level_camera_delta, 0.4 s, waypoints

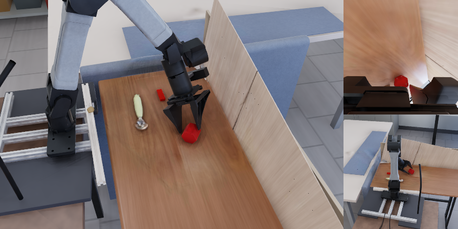R 45 674 646, 36 83 -43, 82 -50 -27, 58. Camera 705, 0 70 72, 100 0 0

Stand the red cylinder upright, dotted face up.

R501500499500500500442
